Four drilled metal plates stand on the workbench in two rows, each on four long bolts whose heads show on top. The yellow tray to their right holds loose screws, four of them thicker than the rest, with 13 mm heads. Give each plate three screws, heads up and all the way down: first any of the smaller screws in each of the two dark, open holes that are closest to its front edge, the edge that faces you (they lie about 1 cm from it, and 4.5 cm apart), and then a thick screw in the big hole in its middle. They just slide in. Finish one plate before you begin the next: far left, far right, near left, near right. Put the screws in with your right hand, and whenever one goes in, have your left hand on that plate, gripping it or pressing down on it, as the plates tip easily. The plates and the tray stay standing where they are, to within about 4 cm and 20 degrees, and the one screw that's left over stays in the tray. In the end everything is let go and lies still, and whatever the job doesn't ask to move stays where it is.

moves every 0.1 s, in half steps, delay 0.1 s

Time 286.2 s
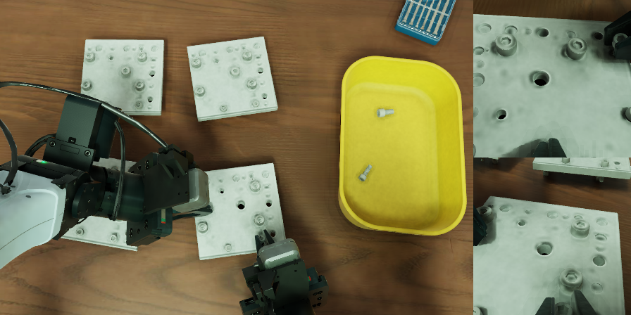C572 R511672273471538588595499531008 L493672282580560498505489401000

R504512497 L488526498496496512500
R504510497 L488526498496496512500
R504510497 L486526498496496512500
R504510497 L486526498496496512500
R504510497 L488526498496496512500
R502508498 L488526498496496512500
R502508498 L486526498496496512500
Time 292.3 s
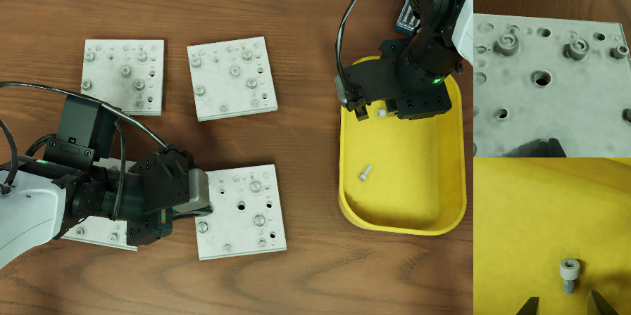C572 R558672319501600498483502599023 L493672282580560498505489401000

R503518506502494498500 L488526500496496512500
R503512504 L488526500496496512500
R501506506 L488526500496496512500
R501504508 L488526500496496512500
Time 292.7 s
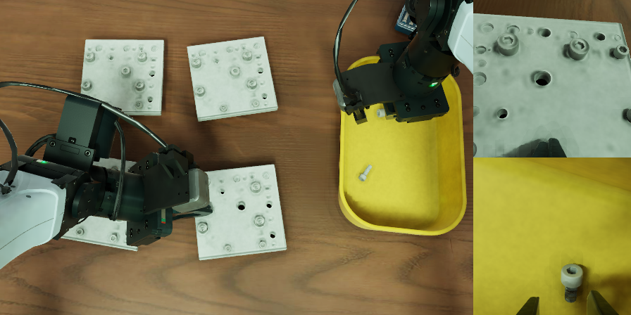C572 R558674319501600498482502598023 L493672282580560498505489401000

R501504508 L488526500496496512500
R501504508 L488526500496496512500
R501504506 L488526500496496512500
R502504502 L488526500496496512500
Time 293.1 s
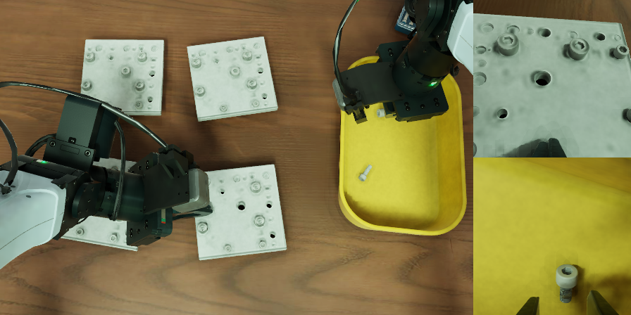C572 R558674320501600499481501598023 L493672282580560498505489401000

L488526500496496512500
L488526500496496512500
L488526500496496512500
L488526500496496512500
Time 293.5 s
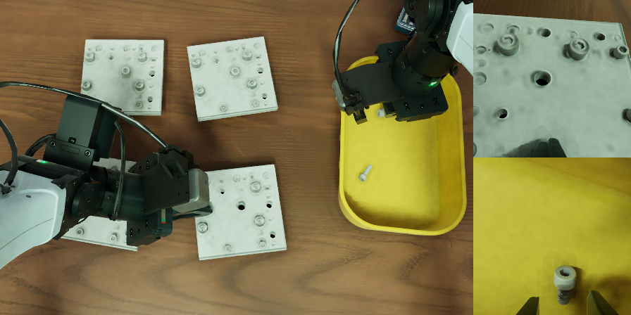C572 R558674320501600499480501598023 L493672282580560498505489401000

R498510504500498502500 L488526500496496512500
R495518507 L488526500496496512500
R493524505499496504500 L488526500496496512500
R493522505 L488526500496496512500
R494516503 L488526500496496512500
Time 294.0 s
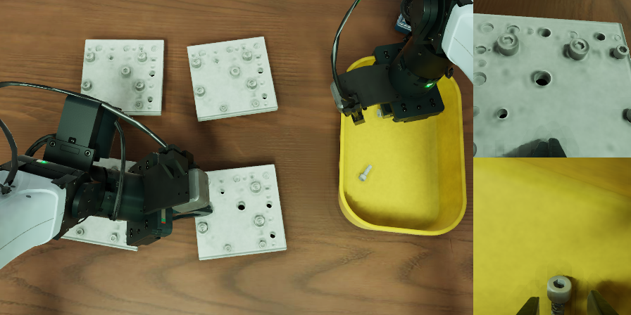C572 R558678321501600499479501598023 L493672282580560498505489401000

R494514499498498504500 L488526500496496512500
R495514495496498503500 L488526500496496512500
R495512495496500503500 L488526500496496512500
R495512495496500503500 L488526500496496512500
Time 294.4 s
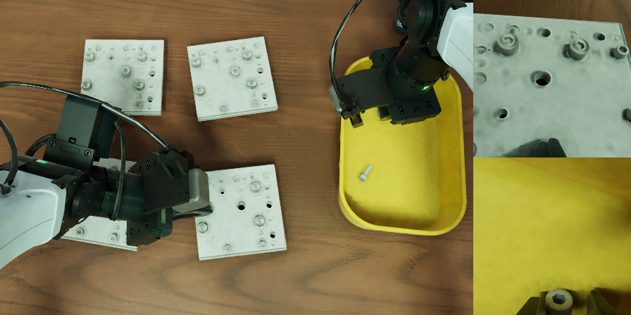C572 R558681321501600497478503597023 L493672282580560498505489401000

R494510497 L488526500496496512500
R494506497 L488526500496496512500
R494504497 L488526500496496512500
R494502497 L488526500496496512500
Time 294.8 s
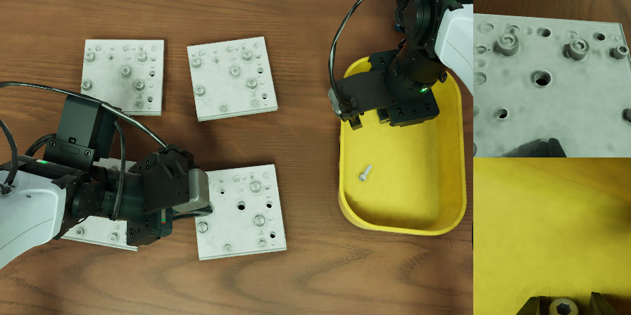C572 R558681321501600497478503597023 L493672282580560498505489401000

R494502497 L488526500496496512500
R494504497 L488526500496496512500
R494504497 L488526500496496512500
R494502497 L488526500496496512500
R494502497 L488526500496496512500
R494502497 L488526500496496512500
R494502497 L488526500496496512500
R494502497 L488526500496496512500
R494502497498500504494 L488526500496496512500
R494502497498500504494 L488526500496496512500
R496502498498500502488 L488526500496496512500
R498502500498500502490 L488526500496496512500
R500502498498500500492 L488526500496496512500
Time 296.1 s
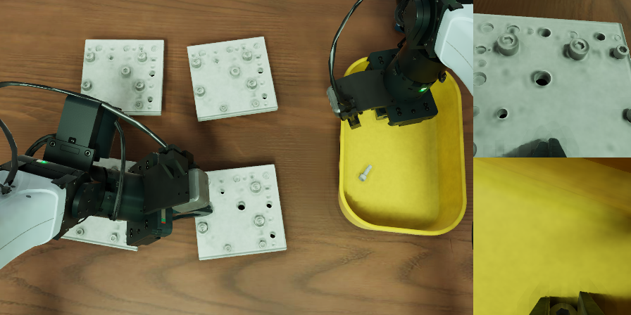C572 R557681321499600497478502597012 L493672282580560498505489401000

R502502500498500500493 L488526500496496512500
R502502500498500500495 L488526500496496512500
R502502500498500500495 L488526500496496512500
R501480506506500499504 L488526500496496512500
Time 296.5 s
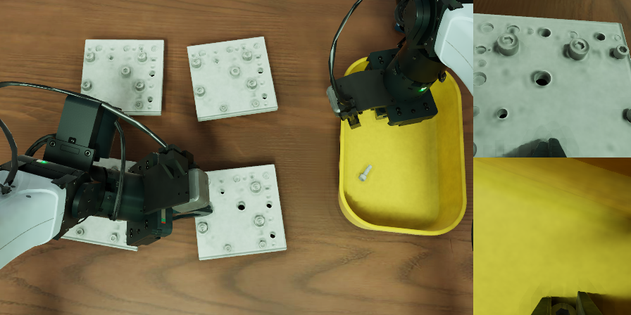C572 R557681321499600497478503597012 L493672282580560498505489401000

R500458512512500500500 L488526500496496512500
R500432516518500500500 L488526500496496512500
R499406522524500501500 L488526500496496512500
R497386522523510507500 L488526500496496512500
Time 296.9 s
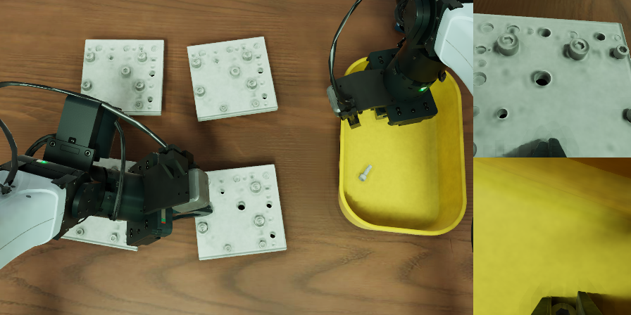C572 R557680321499600498478502597012 L493672282580560498505489401000

R497372520518518514500 L488526500496496512500
R490368519517528522500 L488526500496496512500
R484368518519536529500 L488526500496496512500
R475376505518542531500 L488526500496496512500
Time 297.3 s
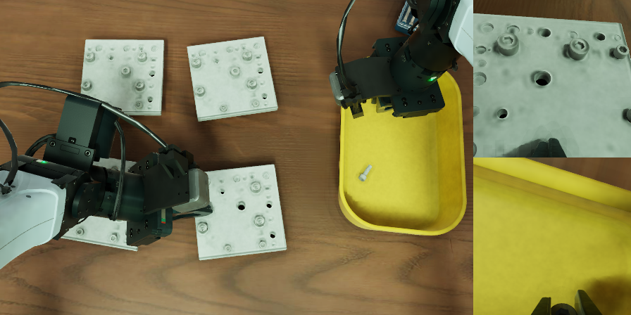C572 R554670319490599496486502599012 L493672282580560498505489401000

R462384495518542533500 L488526500496496512500
R450402478516544532500 L488526500498496512500
R442422464512544534500 L488526500496496512500
R462444467514544518500 L486526498496496512500
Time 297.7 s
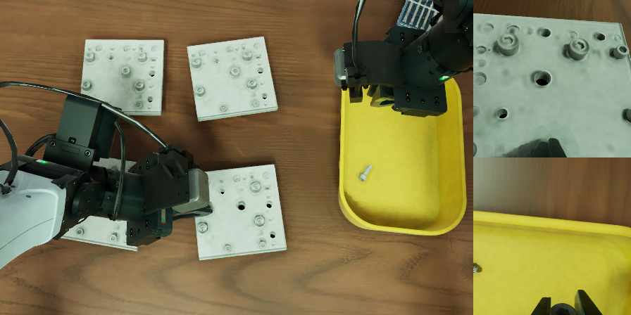C572 R548661315475597503506498600012 L493672282580560498505489401000

R484456470516544504500 L486526498496496512500
R501464474519546490500 L488526500496496512500
R515470478522550483500 L488526500496496512500
R518472482524554483500 L488526500496496512500
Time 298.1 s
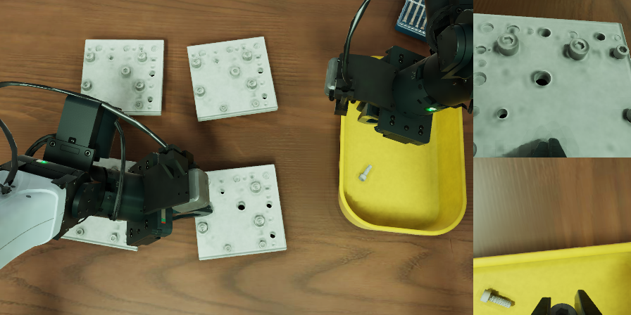C572 R545661309477596515527491596012 L493672282580560498505489401000

R518472484528556483500 L488526500496496512500
R512468487532556490500 L488526500496496512500
R507464489535554496500 L488526500496496512500
R497460492538554505500 L488526500496496512500
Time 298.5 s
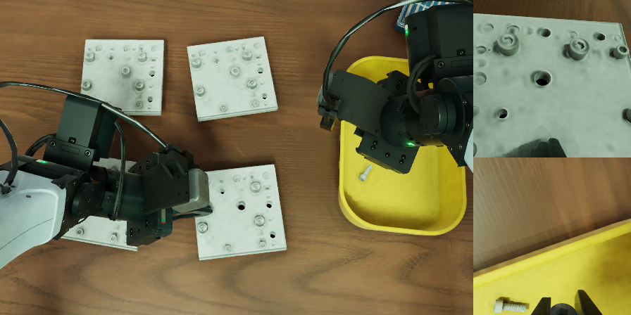C572 R544662306485594530544480587012 L493672282580560498505489401000

R491458491537552511500 L488526500496496512500
R481458488536548519500 L488526500496496512500
R477458489537546523500 L488526500496496512500
R468456486537542529500 L488526500496496512500
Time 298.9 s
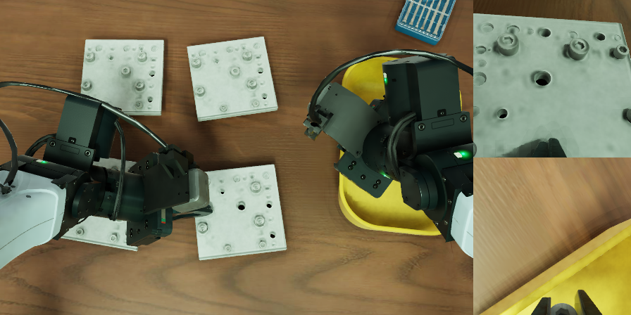C572 R538662303484585549563471572012 L493672282580560498505489401000

R462456483536540533500 L488526500496496512500
R452460478531532538500 L488526500496496512500
R445464473529528544500 L488526500496496512500
R464466483520522533500 L488526500496496512500
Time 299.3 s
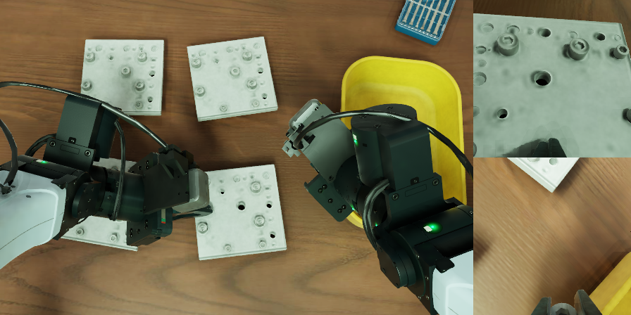C572 R527661298474575561574475562012 L493672282580560498505489401000

R462470481518518535500 L488526500496496512500
R454470482521514539500 L488526500496496512500
R458472481518512535500 L488526500498496512500
R459484475514508534500 L488526500496496512500
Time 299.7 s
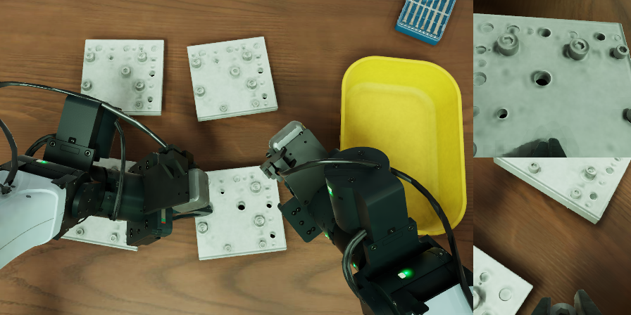C572 R519663294465567565578483560012 L493672282580560498505489401000

R456484478514508534500 L486526498496496512500
R455494476510506534500 L486526498496496512500
R477498487505508523500 L488526500496496512500
R487500492504508519500 L488526498496496512500
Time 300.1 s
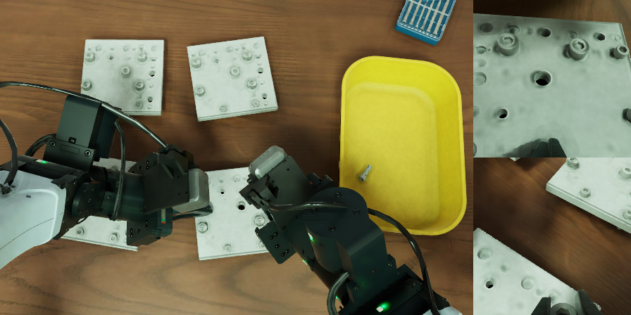C572 R510665289454559566578492562012 L493672282580560498505489401000

R488496496508506517500 L488526500496496512500
R485496494506504515500 L488526498496496512500
R489498493504504513500 L488526500496496512500
R488490496506504515500 L486526500496496512500
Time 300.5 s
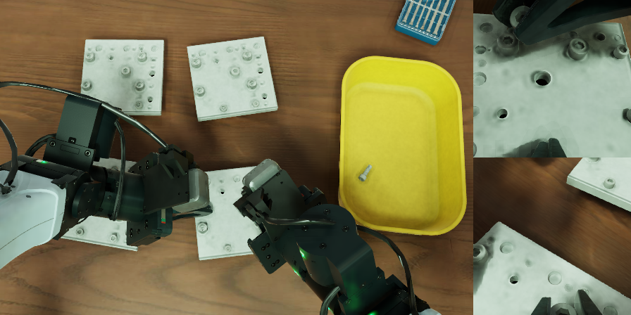C572 R507669287450555566578496563012 L493672282580560498505489401000

R490486499506504513500 L488526498496496512500
R494486501507504511500 L488526500496496512500
R496484503507504511500 L488526500496496512500
R496486503505504511500 L488526500496496512500
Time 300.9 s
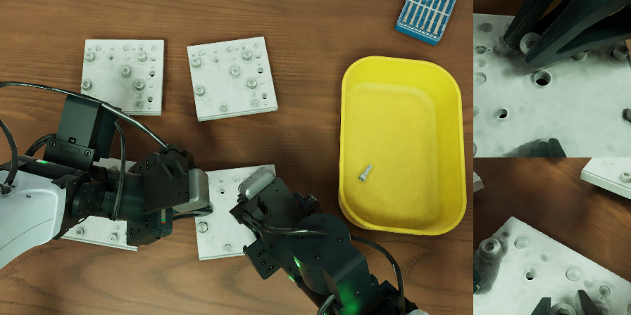C572 R506670286448554566577497563012 L493672282580560498505489401000

R494488501505502511500 L488526500496496512500
R496486501505502509500 L488526500496496512500
R500486500503502506500 L488526500496496512500
R502486498501504504500 L488526500496496512500
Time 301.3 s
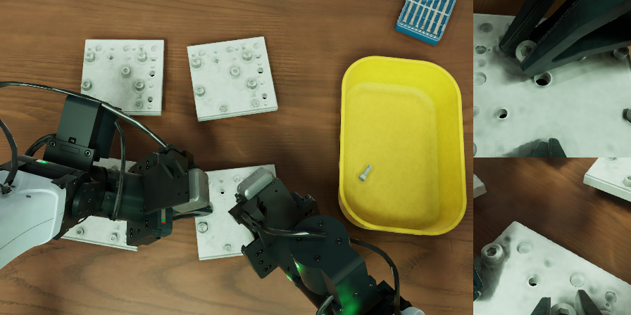C572 R505671287447552566577498564012 L493672282580560498505489401000

R502486498501504504500 L488526500496496512500
R502484498503504504500 L488526500496496512500
R502484500503504504500 L488526500496496512500
R502486500503504504500 L488526500496496512500
R502486502503504504500 L488526500498496512500
R501486504 L488526500496496512500
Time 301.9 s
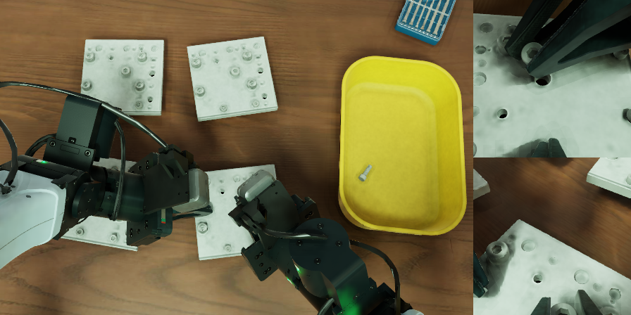C572 R505671286446552566577499564012 L493672282580560498505489401000

R501486506 L486526498496496512500
R501486508 L486526498496496512500
R501488508 L488526500496496512500
R499492506 L488526500496496512500
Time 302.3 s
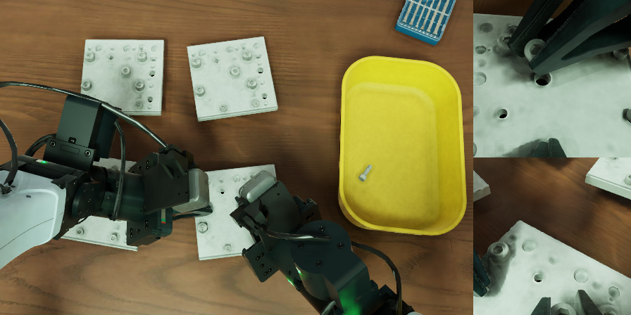C572 R505670286446551567578500563012 L493672282580560498505489401000

R499494506 L488526500496496512500
R499496504 L488526500496496512500
L488526500496496512500
L488526500496496512500
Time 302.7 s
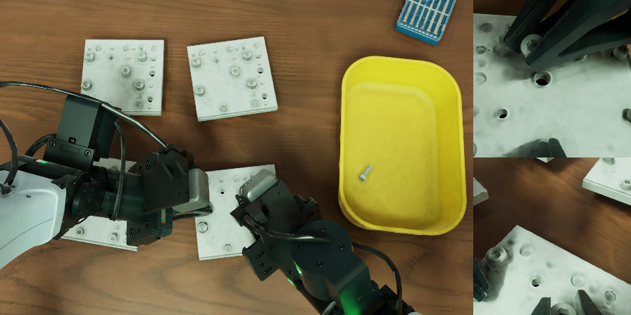C572 R505668286446550568578499563012 L493672282580560498505489401000

L488526500498496512500
R500486502504500502500 L488526500496496512500
R500472502507500505500 L486526498496496512500
R503474504511502507500 L486526498496496512500
R507488505513504508500 L488526498496496512500
R508516499506502503500 L488526498496496512500
R507540491498498500500 L486526498496496512500
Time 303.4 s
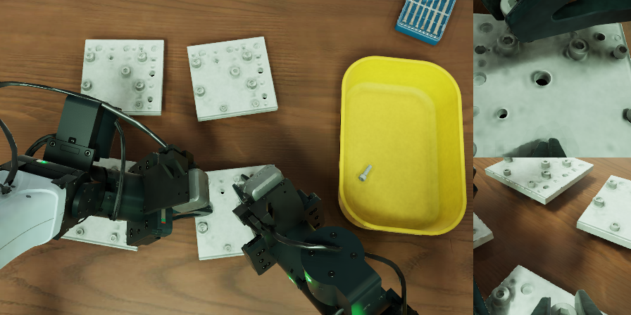C572 R504663288443538573579499562012 L493672282580560498505489401000

R505542489494496497500 L486526498496496512500
R503534490493496495500 L488526498496496512500
R503526492495498495500 L488526500496496512500
R503522494494498497500 L488526498496496512500
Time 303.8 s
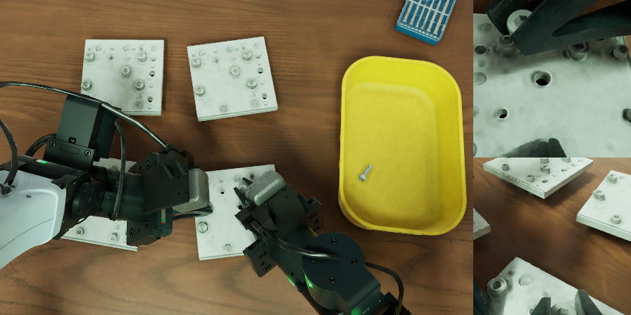C572 R504665288443538573579499562012 L493672282580560498505489401000

R503522492494498497500 L488526500496496512500
R503522492494496497500 L486526498496496512500
R503520492494496497500 L486526498496496512500
R503516494494498497500 L488526500496496512500
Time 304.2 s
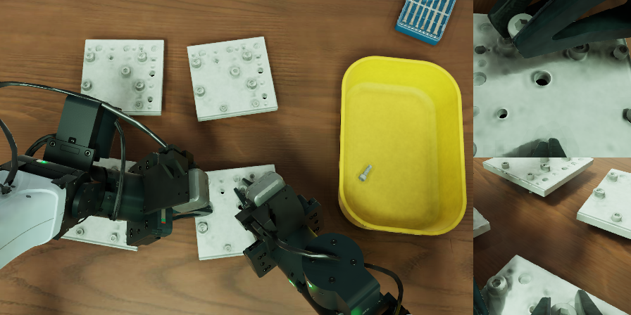C572 R505666287443539572578499562012 L493672282580560498505489401000

R502508496 L488526500496496512500
R502506498 L488526500496496512500
R502506498 L488526500496496512500
R502506498 L488526500496496512500
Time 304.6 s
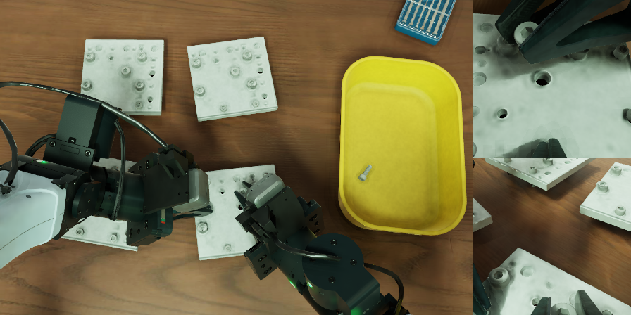C572 R505667287443540572578499563012 L493672282580560498505489401000

R500504498 L488526500496496512500
L488526500496496512500
L488526500496496512500
L488526500498496512500
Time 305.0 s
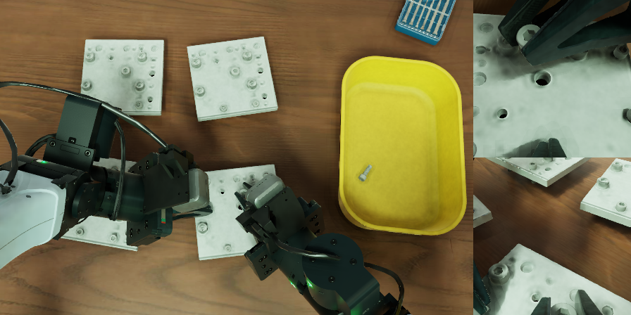C572 R505667286443541571578499563012 L493672282580560498505489401000

L488526500496496512500
R494500497500496500500 L486526498496496512500
R491500493498492502500 L486526498496496512500
R491508493498492502500 L488526500496496512500
R493512495498494500500 L488526500496496512500
R499516496496498498500 L488526500496496512500
R500512498498498498500 L488526500496496512500
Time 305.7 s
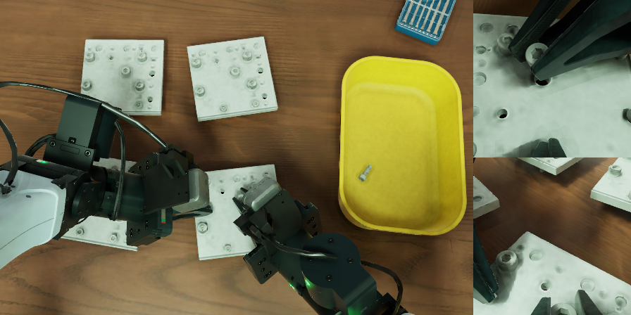C572 R504670285441544568576501565012 L493672282580560498505489401000

R500506500 L488526500496496512500
R500510498498498498500 L488526500496496512500
R502514498 L488526500496496512500
R502516498496500498500 L488526500496496512500
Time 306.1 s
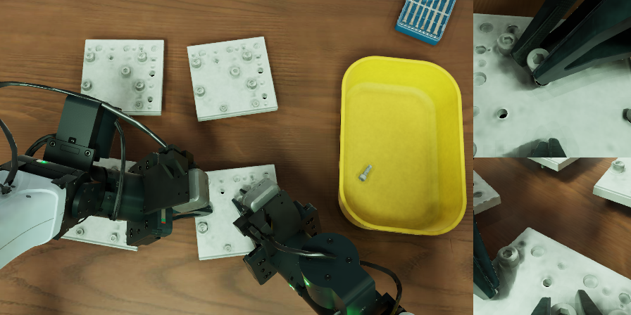C572 R504671285441543568576501565012 L493672282580560498505489401000

R502520498497500496500 L488526500496496512500
R504522499497500496500 L488526500496496512500
R504524499495500495500 L488526500496496512500
R504524497495500495500 L488526500496496512500
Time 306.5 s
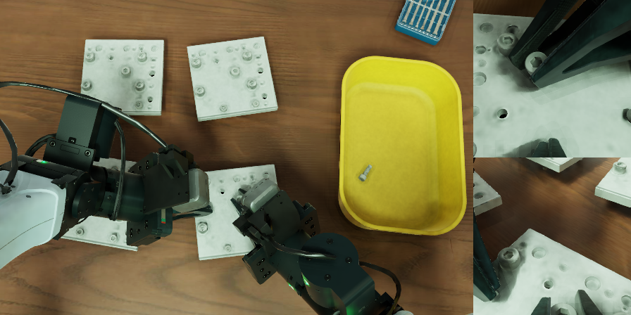C572 R504672285441544568575501566012 L493672282580560498505489401000

R502518498 L488526500498496512500
R504516499 L486526500498496512500
R506516497495502495500 L486526498496496512500
R506516497495502495500 L486526498496496512500
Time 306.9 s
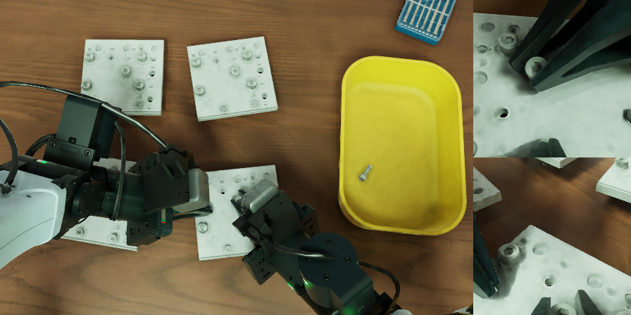C572 R503672285440543568575501566012 L493672282580560498505489401000

R506516497495502495500 L486526498496496512500
R504516497497500496500 L486526498496496512500
R504516497497500496500 L486526500496496512500
R504516497495500495500 L486526500496496512500
R504516497495500495500 L486526500496496512500
R504514497 L488526500498496512500
R504514497 L488526500496496512500
R502506498498500498514 L486526498496496512500
R500500500500500500507 L486526498496496512500
R499486504504502502500 L488526500496496512500
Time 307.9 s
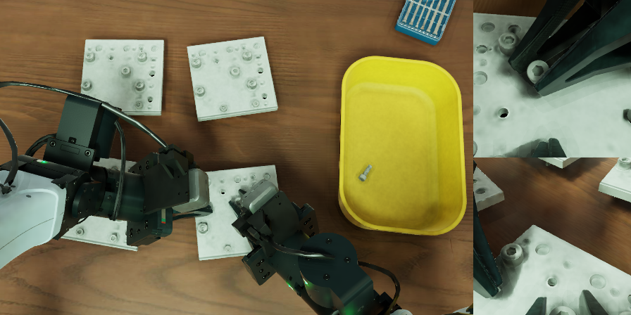C572 R503673285440544567575502566020 L493672282580560498505489401000

R497468510509502507500 L486526500496496512500
R492440513517502512500 L488526500498496512500
R488416515524500517500 L488526500498496512500
R493412511513502508500 L486526498496496512500
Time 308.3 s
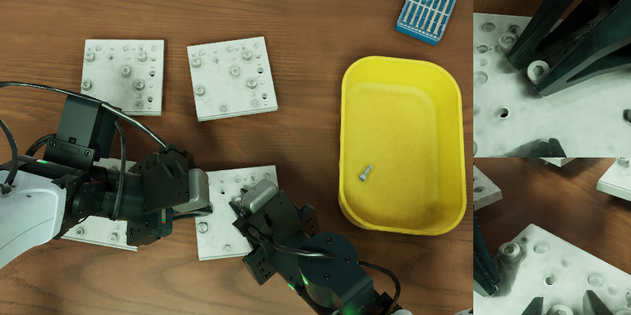C572 R503669286439540568575501566019 L493672282580560498505489401000

R500428502497502496500 L486526498496496512500
R509434495489504489500 L486526498496496512500
R506426501495504489500 L486526498496496512500
R501434508502504496500 L486526498496496512500
